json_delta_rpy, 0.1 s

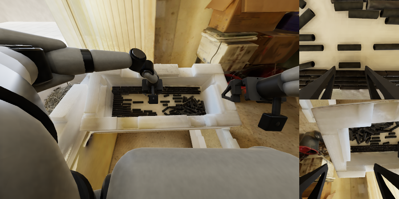R 325 -249 136, 56 3 -83, 1 100 5, 89. L 490 52 -10, 25 4 -97, -5 100 3, 57. Base. Camera 62 61 386, 70 0 -72, 1 -100 0

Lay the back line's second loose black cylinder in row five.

{"left": {"position": {"x": 2.2, "y": 0.3, "z": -4.5}}}
